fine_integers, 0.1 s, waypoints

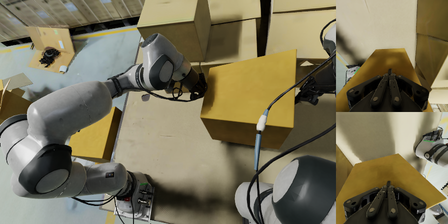R 359 -391 297, -14 54 -83, -93 23 30, 0. L 397 -69 289, -10 -39 -92, 98 -18 -3, 0. Camera -1 -205 1038, 37 35 -86, 13 -94 -32
35895,-39129,29671,-16526,22871,7940,22,39743,-6897,28882,21914,18450,-4863,14

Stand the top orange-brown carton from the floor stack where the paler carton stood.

36390,-39058,31671,-16725,21908,9043,3,40030,-12412,30882,21368,18174,-5420,1
